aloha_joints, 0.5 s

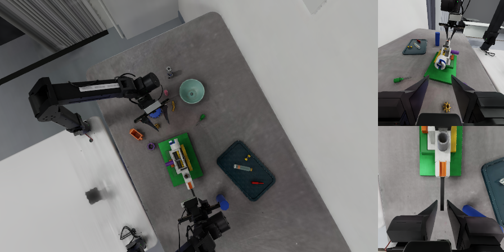R joints 1 98 77 -63 -20 -80, 331 -241 99, 4 29 -96, 99 -11 0, 21. L joints -5 102 65 -29 65 61, 354 117 133, 9 -90 -42, -99 -13 6, 50. Camera 413 -17 936, 5 10 -99, 88 -47 0
[-0.085, 1.778, 1.136, -0.499, 1.130, 1.061, 0.58, 0.024, 1.718, 1.340, -1.093, -0.351, -1.398, 0.24]

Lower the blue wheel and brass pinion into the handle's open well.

[-0.057, 1.701, 1.083, -0.537, 0.980, 0.997, 1.00, 0.014, 1.634, 1.396, -1.171, -0.358, -1.303, 0.25]
